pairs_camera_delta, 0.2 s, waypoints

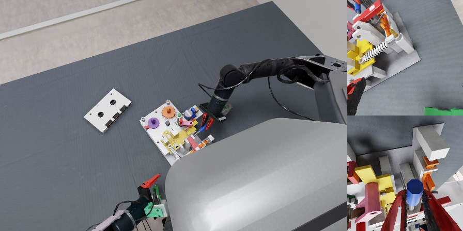R 130 46 704, -26 77 59, 59 60 -53, 14. L -43 268 615, 63 -28 73, 26 96 14, 97. Camera 773, 0 -38 -93

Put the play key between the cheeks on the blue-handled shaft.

R: position x=+0 y=+0 z=+0 grip=-3 | L: position x=-42 y=+46 z=+9 rotation rx=-6.8 ry=-0.5 rz=+2.5 grip=+2
